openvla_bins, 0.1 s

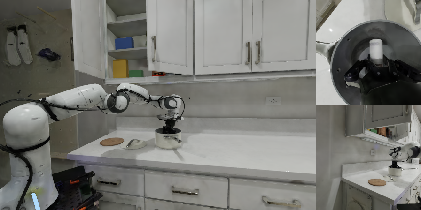R 63 263 985, -25 97 -7, -47 -6 88, 46. Camera 356, -2 -100 -5

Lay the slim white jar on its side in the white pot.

128 129 128 128 129 128 18
